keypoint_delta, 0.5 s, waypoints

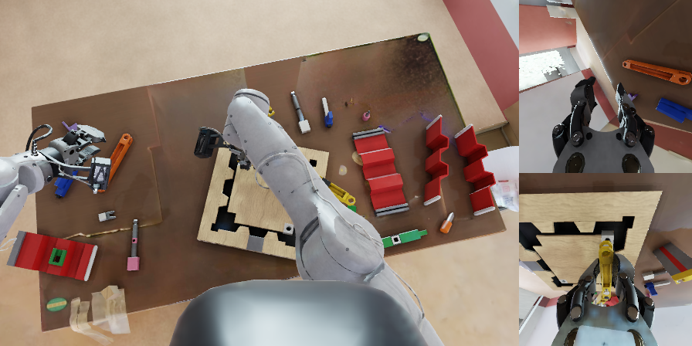R -27 929 311, -2 100 0, 20 1 98, 22. L -383 831 319, 39 67 63, -33 74 -59, 36. Camera 1005, 0 96 28, 100 0 0

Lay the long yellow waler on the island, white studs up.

R501508502506500522498500478 L499501500500503497502496502
